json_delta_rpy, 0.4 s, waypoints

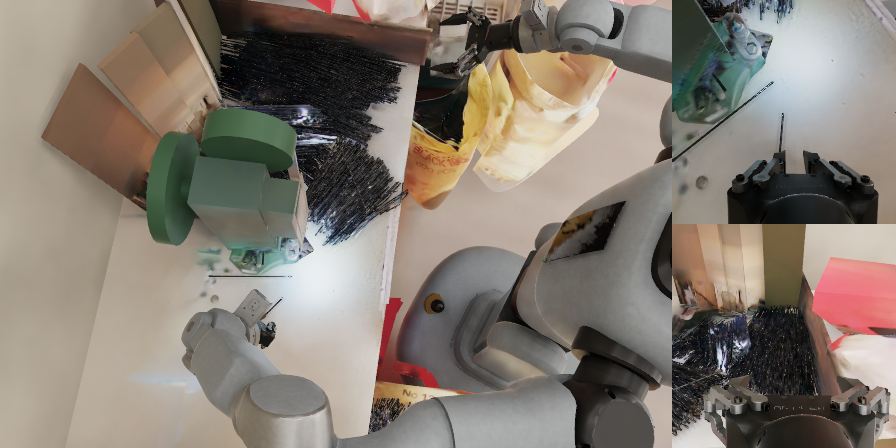R 431 -349 217, 80 21 -56, 27 -96 1, 102. L 462 291 47, -5 -26 -96, -98 18 0, 22. Camera 287 314 1270, 12 -22 -97, -87 -49 0

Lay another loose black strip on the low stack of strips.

{"left": {"position": {"x": 33.5, "y": 31.0, "z": -17.8}, "rotation": {"roll": 0.1, "pitch": -0.1, "yaw": -4.2}, "grip": 0.22}}
